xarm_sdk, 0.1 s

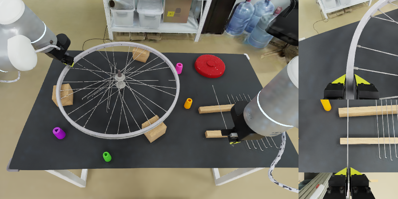R 364 -300 156, 7 -4 -100, 2 -100 4, 4. L 797 388 84, 32 -13 -94, -39 -92 0, 14. Camera 150 15 722, 56 -4 -83, -1 -100 4
right.set_servo_cartesian([364.4, -299.5, 155.8, 177.7, -3.8, 1.3])
right.set_gripper_position(39)
left.set_servo_cartesian([796.9, 387.7, 83.7, 180.0, -20.1, -22.7])
left.set_gripper_position(141)

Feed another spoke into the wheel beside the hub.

right.set_servo_cartesian([362.7, -241.9, 186.9, 178.8, -5.2, 3.9])
right.set_gripper_position(0)
left.set_servo_cartesian([796.8, 387.6, 83.7, 179.9, -20.2, -22.6])
left.set_gripper_position(0)
